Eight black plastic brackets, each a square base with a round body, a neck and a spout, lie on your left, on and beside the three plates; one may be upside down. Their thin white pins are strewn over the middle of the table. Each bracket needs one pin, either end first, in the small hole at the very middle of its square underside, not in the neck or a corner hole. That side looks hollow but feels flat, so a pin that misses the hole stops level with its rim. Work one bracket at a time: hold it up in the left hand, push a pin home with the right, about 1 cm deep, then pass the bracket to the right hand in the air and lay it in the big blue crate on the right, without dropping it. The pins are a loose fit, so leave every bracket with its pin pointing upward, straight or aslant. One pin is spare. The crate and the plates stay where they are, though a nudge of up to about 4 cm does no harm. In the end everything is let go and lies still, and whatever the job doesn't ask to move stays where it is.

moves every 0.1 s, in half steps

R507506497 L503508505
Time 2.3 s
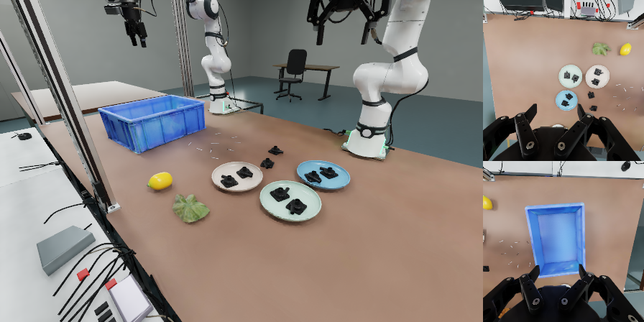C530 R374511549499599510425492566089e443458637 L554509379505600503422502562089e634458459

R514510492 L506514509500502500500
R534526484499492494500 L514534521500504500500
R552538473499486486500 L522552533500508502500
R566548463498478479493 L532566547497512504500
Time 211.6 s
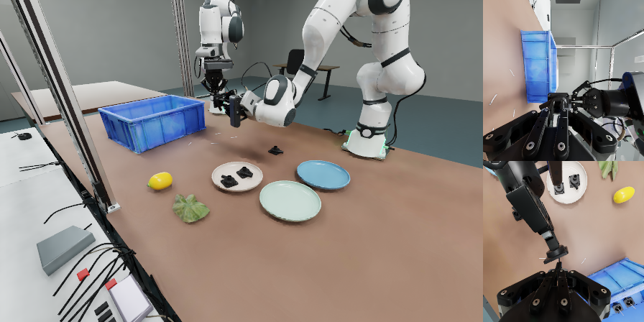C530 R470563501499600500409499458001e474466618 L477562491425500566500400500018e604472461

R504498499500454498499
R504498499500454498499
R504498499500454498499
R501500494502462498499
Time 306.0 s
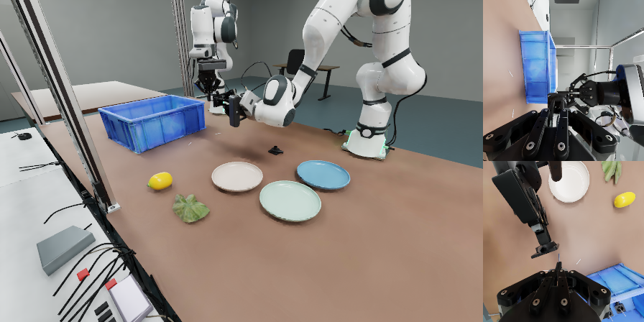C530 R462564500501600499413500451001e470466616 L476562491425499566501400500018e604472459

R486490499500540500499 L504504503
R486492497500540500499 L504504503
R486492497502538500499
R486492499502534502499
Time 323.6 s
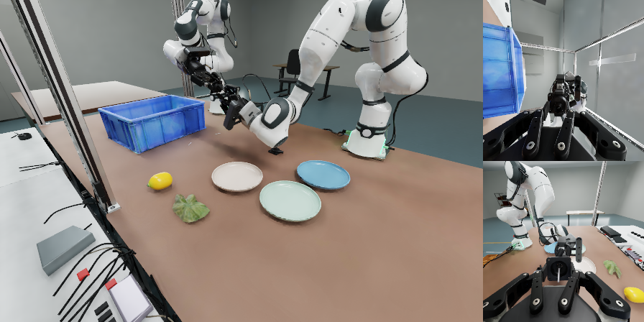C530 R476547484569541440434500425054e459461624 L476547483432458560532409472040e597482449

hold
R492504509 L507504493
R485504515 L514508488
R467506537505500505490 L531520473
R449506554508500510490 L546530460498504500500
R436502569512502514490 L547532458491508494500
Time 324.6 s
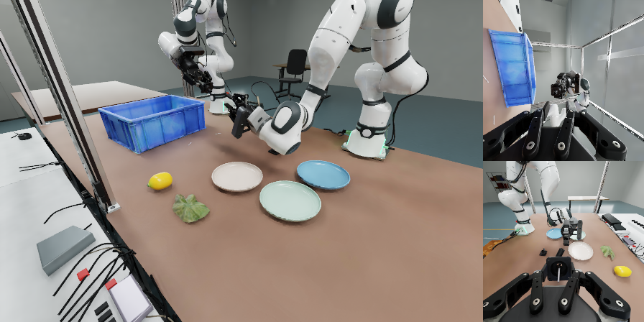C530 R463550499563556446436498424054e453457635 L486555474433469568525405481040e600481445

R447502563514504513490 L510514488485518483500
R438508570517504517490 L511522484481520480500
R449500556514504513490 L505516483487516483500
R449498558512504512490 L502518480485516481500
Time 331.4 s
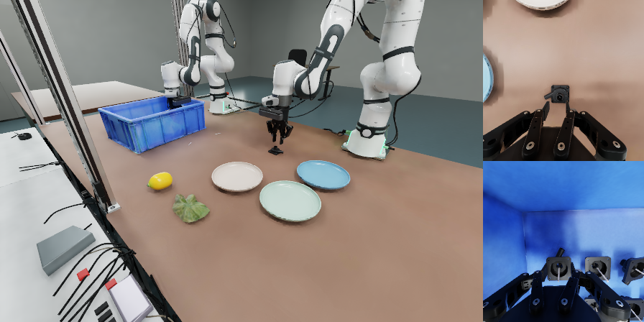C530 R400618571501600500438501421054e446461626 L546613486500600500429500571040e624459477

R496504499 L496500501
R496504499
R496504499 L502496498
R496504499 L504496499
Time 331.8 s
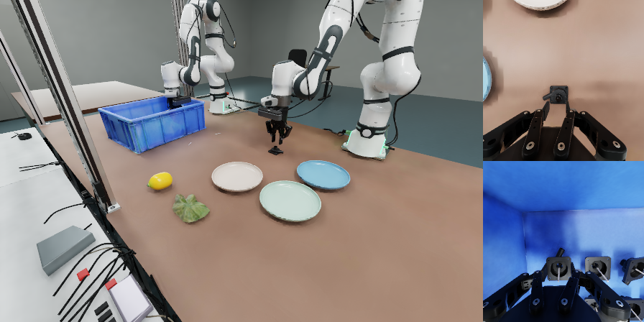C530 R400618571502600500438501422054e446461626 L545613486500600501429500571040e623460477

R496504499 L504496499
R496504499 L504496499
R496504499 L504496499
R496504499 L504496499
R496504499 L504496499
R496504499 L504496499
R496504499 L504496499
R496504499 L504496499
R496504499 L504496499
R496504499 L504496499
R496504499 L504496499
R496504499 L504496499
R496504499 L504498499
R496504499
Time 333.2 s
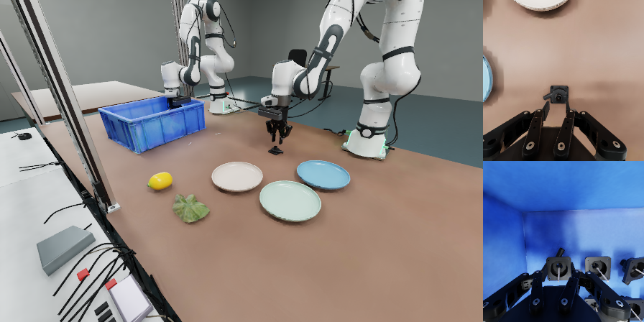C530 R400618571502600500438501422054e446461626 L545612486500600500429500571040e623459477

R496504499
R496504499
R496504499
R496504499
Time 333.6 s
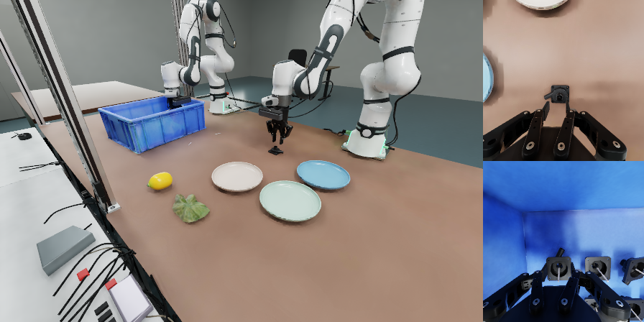C530 R400618571502600500438501422054e446461626 L546612486501600500429500571040e624459478

R496504499
R496504499
R496504499502500502514 L496504499
R496504499502500502513 L494508499
R496504499502500502513 L489520496
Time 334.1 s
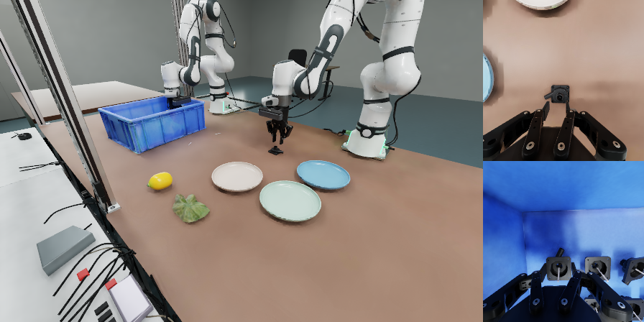C530 R400618571501600500438500422063e446461626 L546612486501600500429500571040e624459477

R496504499502500502508 L485532493
L483542493
L481550494
R504490499 L482550499
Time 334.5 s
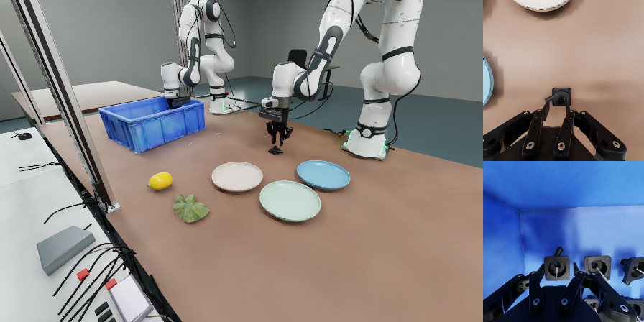C530 R399619571501600500438501421067e446462624 L546615484500600499430501571040e622460477

R506482499 L483546503
R506472501 L483536505
R506462503 L480528507
R507438503 L479522506
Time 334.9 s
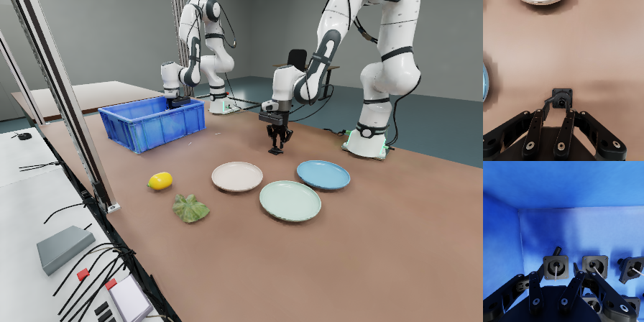C530 R398618571499600501439500421067e446462624 L546617484501600500430501571040e619461476

R511416506 L479520506
R515394507497504493500 L479518504
R519380508497504493500 L479518504
R521378510497504493500 L481518505
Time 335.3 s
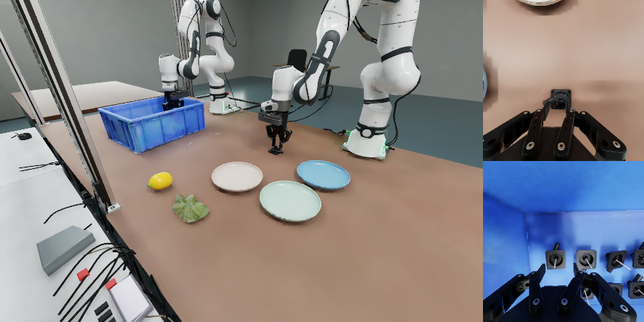C530 R397606570498600501439500421067e446458637 L545618484500600500430500571040e618462476

R521378508497504493494 L487516504
R521380508497504495494 L491512502
R515382509499504496494 L496506501
R512408512
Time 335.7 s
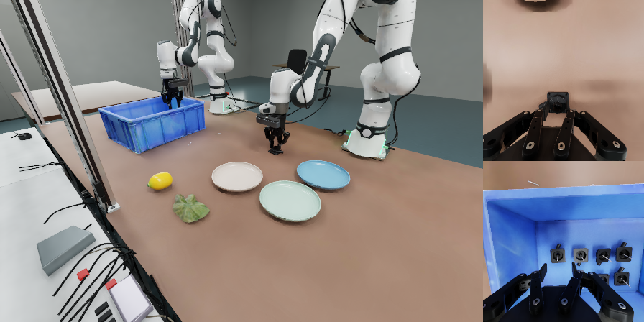C530 R399591568500600499438500422061e447455652 L543620484501600500429500571040e615463476

R516412503500512498500 L502496500500500502460
R520412493502520500500 L502496500500500502460
R523406484502526500500 L502496500500500502460
R518422489502520500500 L506492501500500500477
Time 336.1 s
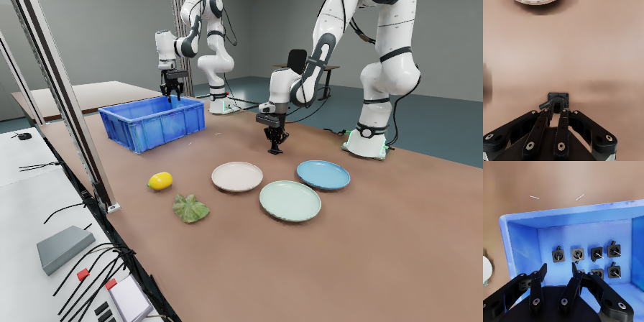C530 R401581565501600499433500426061e448455659 L542620484500600500429500571018e615463476

R522428480502522500492 L510494500500500500482
R528434471502524498492 L508494499500500500482
R536432458502528498493 L508494499500500500482
R535444466502524498500 L510494500
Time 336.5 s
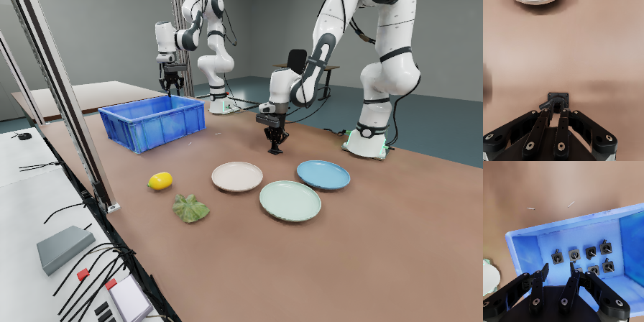C530 R404571558499600498424498435053e449455660 L542620484500600500429500571018e615463476

R541454455503524496500 L510488500
R545466445503526494500 L508484499
R549472434505530495500 L510480500
R539480444505524497500 L510480500
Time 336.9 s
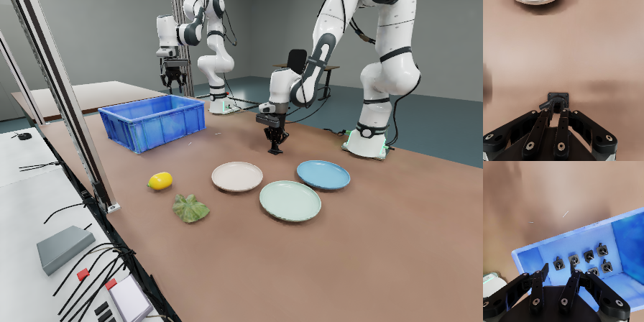C530 R410566550499600497417498444053e450455657 L542620484500600500429500571018e615463476

R538488440507524497492 L510474500
R541494434507526497492 L510468500
R544496427505530495492 L510462500
R537496442505524495500 L510462500
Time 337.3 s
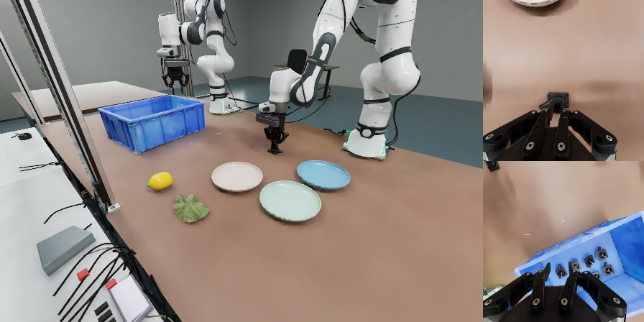C530 R416565539499600497411498454045e451455648 L542619484499600500429499571018e616463476

R538502438505524497500 L512458500
R538506436505526497500 L514454501
R544510427505530497500 L516450503
R535508441505524497500 L516454503
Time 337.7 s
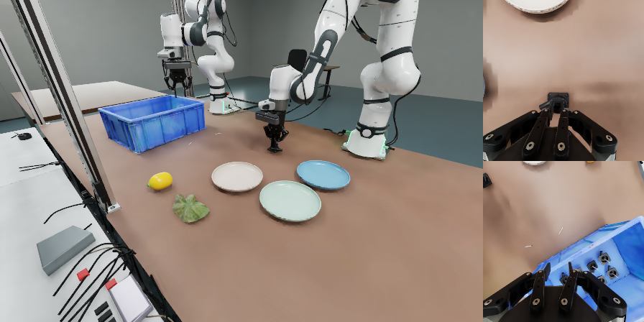C530 R422567530499600497407498464045e452457639 L541616484499600499429500571018e618462476

R533520441505524497492 L517442505
R533532441505528497492 L517430505
R537542434503530496492 L519420508504500501490
R528534446503524496500 L519428506
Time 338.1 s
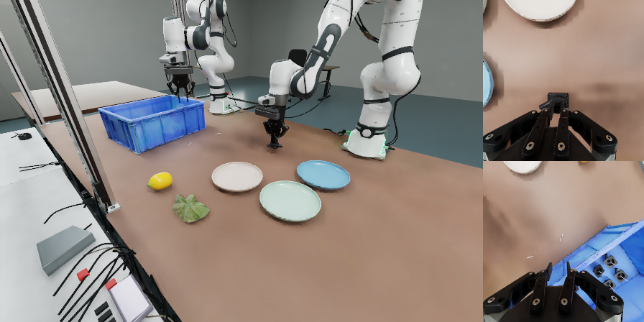C530 R427572521500600499403499475037e453459630 L541610484498600499428500570018e623460477

R524546449500524498500 L517426505511502508490
R519558455500528498500 L517426505518502513490
R521570455500530498500 L522424504523504520490
R517556464500524498500 L524436500517504517490
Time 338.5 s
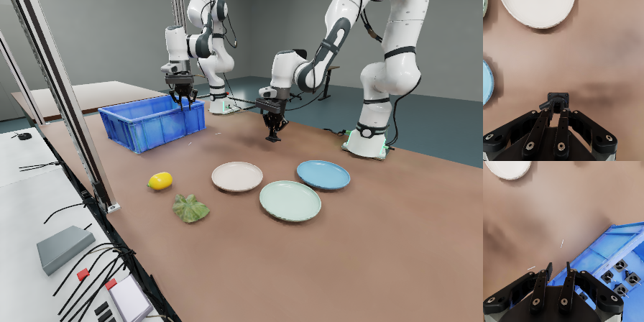C530 R430581515500600500401500486037e455462621 L539602485493599507429490569018e630457478

R513562472500526498492 L517438497516502521490
R508568477500528498492 L505438497520502524490
R508578481498530498493 L494436499523502527490
R505562487500524498500 L498448500518502522490
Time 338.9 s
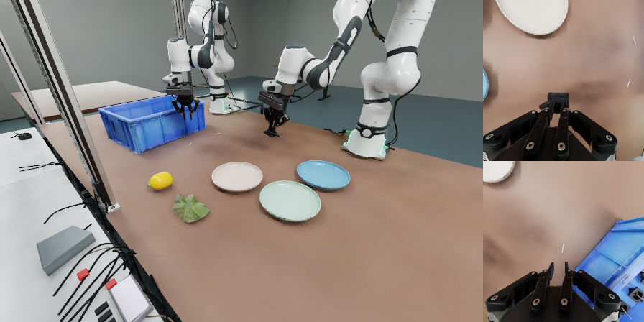C530 R431591512500600500400500497029e456466614 L537596485484598515430478568018e637456479

R504568491500524500500 L493448503518502524490
R503572494500528498500 L486448508520502526490
R503580494498530498500 L478444510523502529490
R503562496498524498500 L486452508516502523490
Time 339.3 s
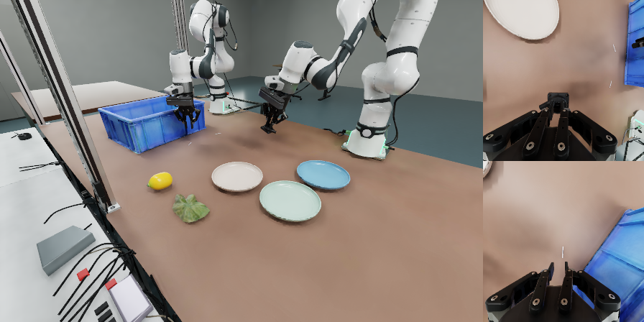C530 R432604511500600500400500509029e457471607 L532590485473593525433463564018e640455478

R500566500498518500493 L472446509520502526490
R502570500498516500493 L457440512525502531490
R504558501498514498493 L457444512525502531490
R504558501500510498500 L445440512528502534490
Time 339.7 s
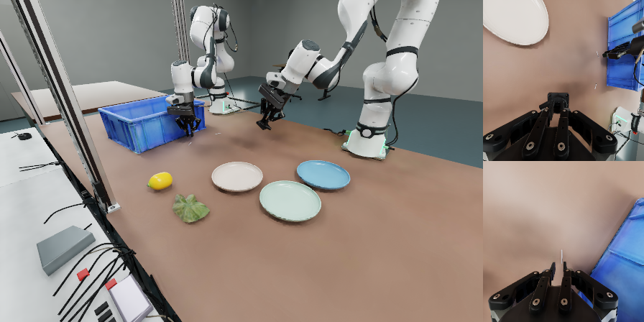C530 R431614511500600500401500515022e458475602 L527585485463587532437451560018e641455477

R502556500500508498500 L436438517534502537490
R500544498 L421436520539502542490
R501532496 L409438518539502544490
R499516494 L402444514538502546490
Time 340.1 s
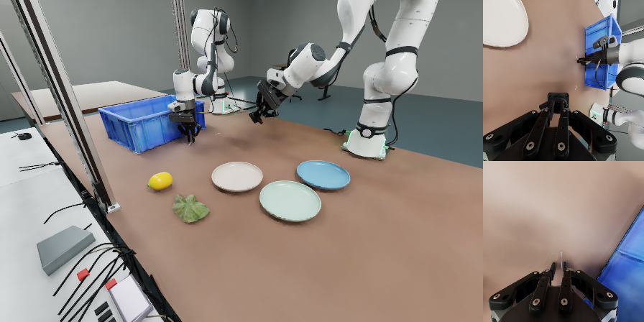C530 R432623512499600501401499516022e459479597 L517576487447571547448429548018e638456476

R499502494 L396450511538502546490
R499494494 L391452508538500548490
R499492496 L389454504538498548490
R499492496 L386454501538498548490
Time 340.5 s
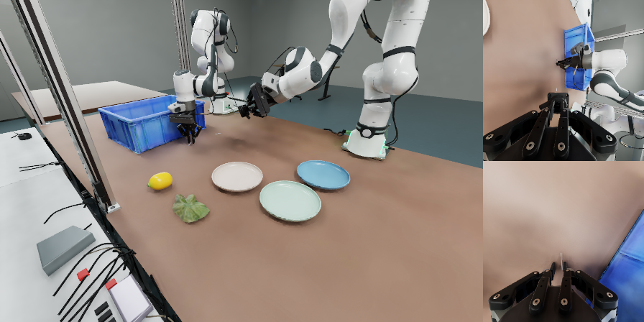C530 R432623512499600500401499517022e459480596 L504571489436548560464412532018e629458474

R498492498 L386454499536496547490
R498492498 L414464494526496537490
R500494500 L418466493522496537490
R502494500 L426464494522494535490
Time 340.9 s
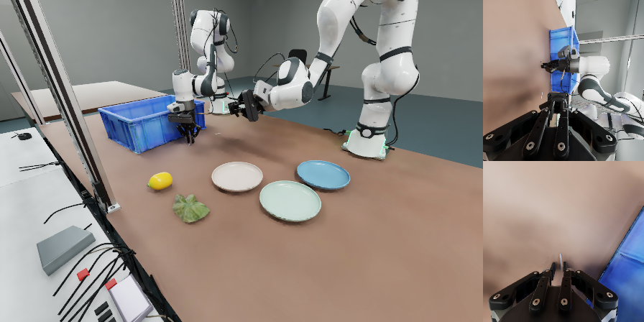C530 R431623511500600500402500518022e458480596 L493569490431529566477404518018e617462472

R504496503 L428458495522494537490
R504496503 L440464493517494530490
R501496504 L447466490515494527490
R501496504 L451464491514494525490
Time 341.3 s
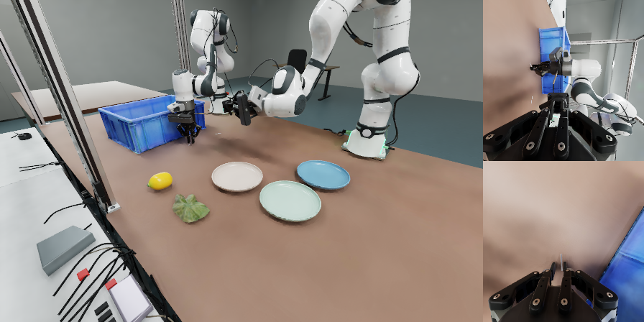C530 R432623511500600500402500518022e458480596 L486567491429517568485402510018e610466471

R501496504 L455462492512492525490
R501496504 L457464490512492525490
R501498504 L461464491510492524490
R501498506 L465466491508492522490
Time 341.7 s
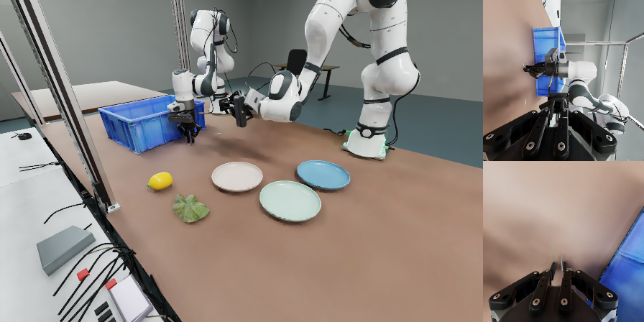C530 R432622511500600499402500518022e458480597 L483566491428510569490401505018e606469470

R501500506 L465466489508492522490
R501500506 L465464489508492522490
R501500506 L469464490509492520490
R501500504 L474468489507492518490
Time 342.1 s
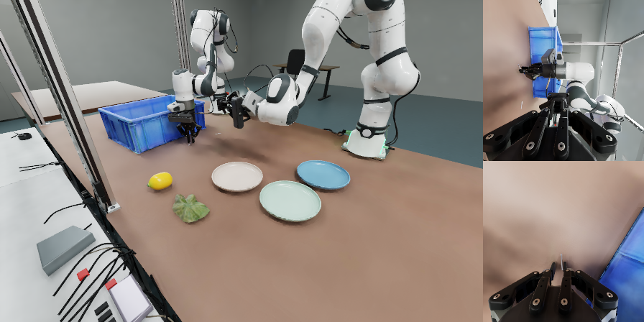C530 R432623511500600500402500518022e458480597 L481566491428506569493400502018e604470469

R499500504 L478468490505492517490
L482468488503492515490
L482468488503490515490
L484466489503490515490
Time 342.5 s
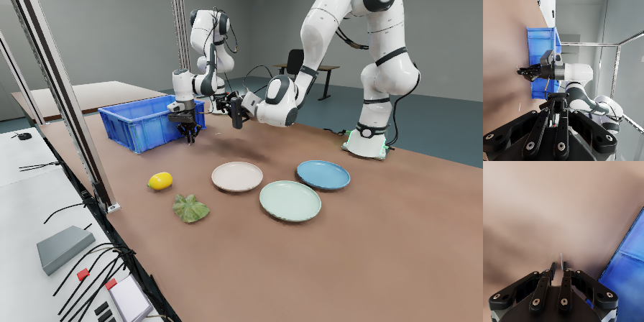C530 R432622512501600500402501518022e458479597 L479565491427503568496400500018e603471469

L488472490502492513490
L493480493501496508490
L499488496
L500494498
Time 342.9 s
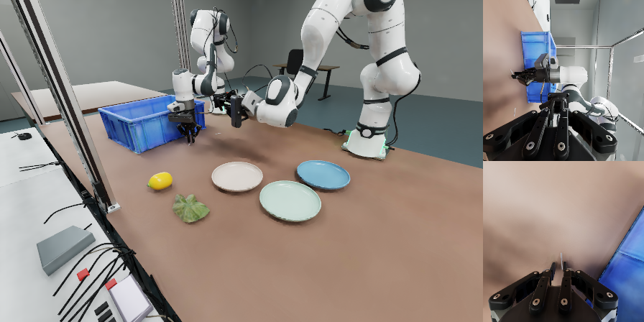C530 R432622512501600500402501518022e458479597 L478562489425500566500400500018e603471468

hold
L502498502
L504498503
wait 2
R494504499500496502500
R490508500500492502500
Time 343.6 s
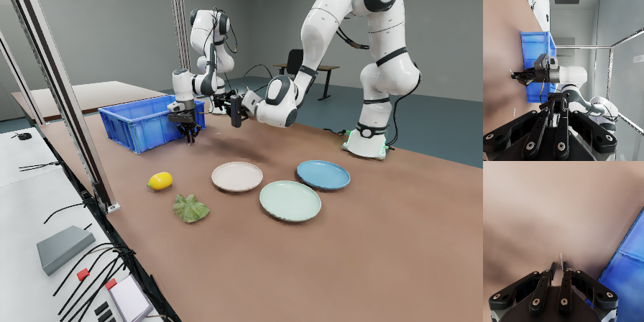C530 R432622512501600500402501518022e458479597 L478562489425499566500400500018e603471468

R490510500500492502500
R490512500
R492512499
R496514497
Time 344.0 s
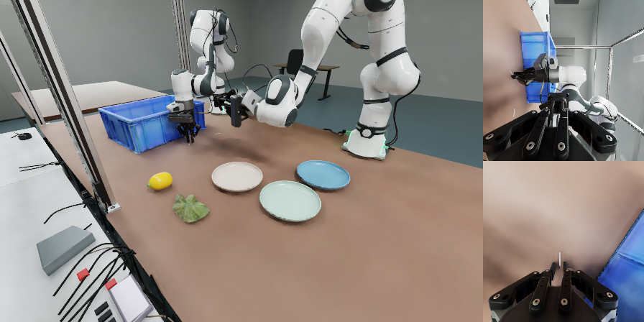C530 R431623512501600500401501515022e458479597 L478561489425499566501400500018e603471468

R497512495
R497512493 L504502501
R497512493 L504502501
R497512493
R497512493
R498512491
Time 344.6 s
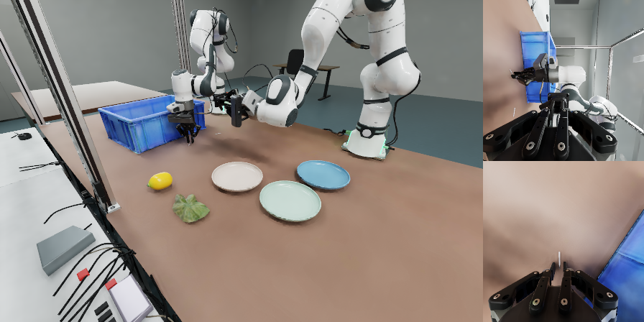C530 R431624513500600500401500514022e458480597 L478561490425499566501400500018e603471468

R499510492
R499506492
R499504494498500500492
R499504496500500500492
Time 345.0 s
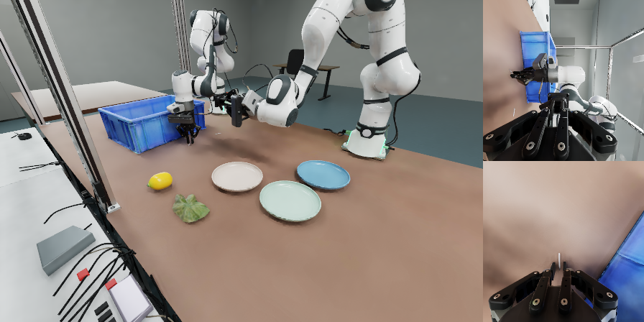C530 R431624512500600499401500514018e458480596 L478561490425499566501400500018e603471468

R499504496500500500492
R498504498
R498504498
R498504498
R498504498
R498504500
R498504500
R500504500
R500504500500500500493
R500504500500500500493
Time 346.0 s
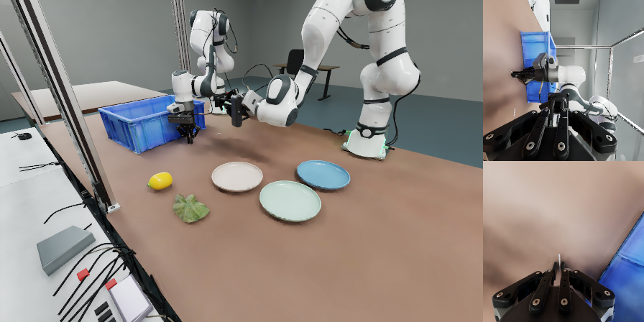C530 R430624511500600499401500514011e458480596 L478562490425500566500400500018e603471468

R500504500500500500494
R500504502
R500502502
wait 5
R500502502500500500493
R500502502500500500493
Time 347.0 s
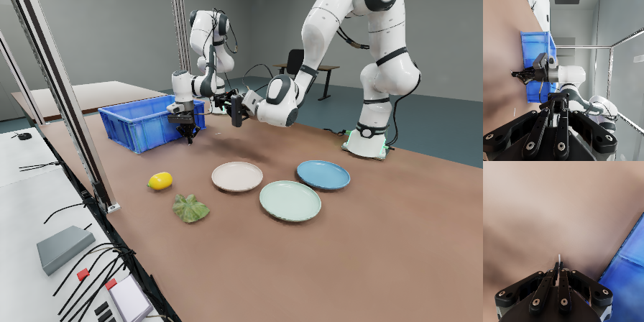C530 R430624511500600499401500514004e458480596 L478562490425500566500400500018e603471468

R500502502500500500493
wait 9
R500492502 L495500503
R500482502 L493500507
R500454502 L490500508
R502426502500496500499 L488502508
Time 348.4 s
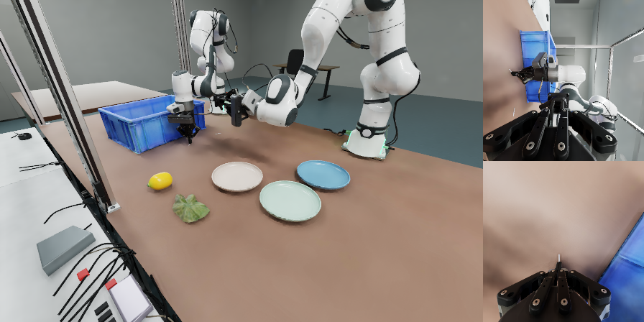C530 R430623511500600499401500514002e458480597 L478561490425500567500400500018e603471468

R506396501502492500499 L489504506
R513374506502486500499 L489504502
R519362510504484501499 L492506501
R517390515502486500499 L492506501
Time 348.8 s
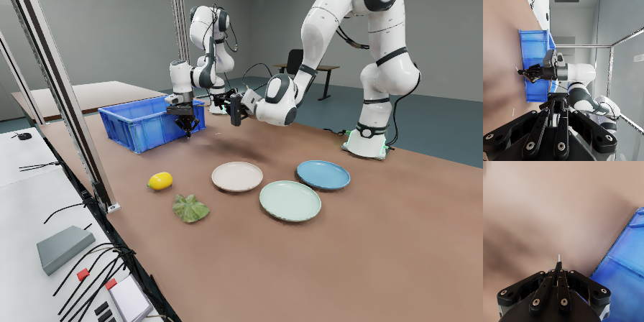C530 R431611508500600498400501509002e458475601 L478561491426500567500400500018e603471469

R521396516504486501499 L492506501
R523400517504486501499 L492506499
R528394515504484501499 L492506501
R524408515504486503499 L492506501
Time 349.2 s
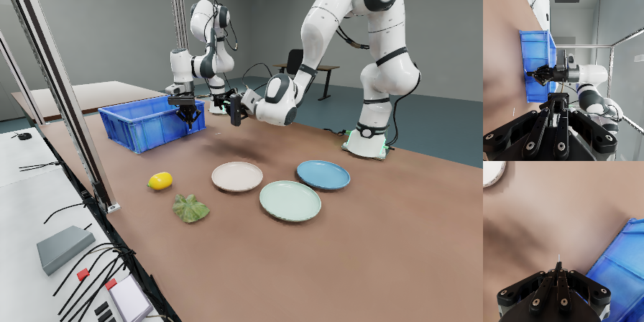C530 R435600507501600498400501502002e458471607 L477561491426500567500400500018e603471469

R528402511504486503499 L494506501
R535402511504486503499 L494504501
R541394508504484503499 L494504499
R533410510504486503499 L494504497
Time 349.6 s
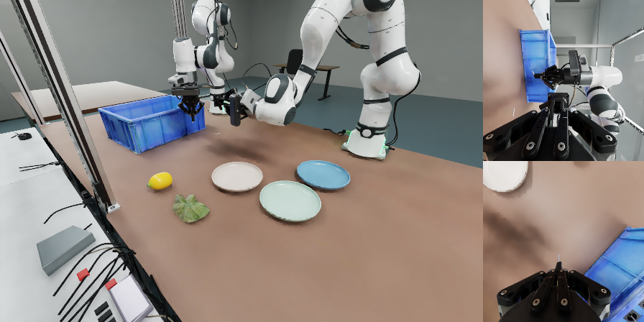C530 R441589506501600498400501495002e459468611 L477561491426500567500400500018e603471469

R535408509504486503499 L497502495
R537408507504486503499 L499500496
R544402504504484503499 L498498498
R533418506504488503499
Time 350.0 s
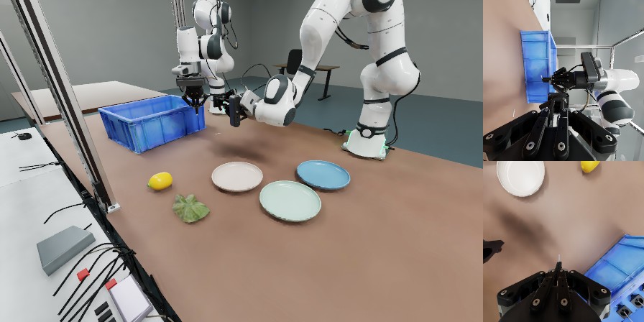C530 R446581504502600498401501490002e460466614 L476562491425500566500400500018e602471469

R536420505504488503499
R534424504503488505499
R534426502503486505499
R534430502503488505499
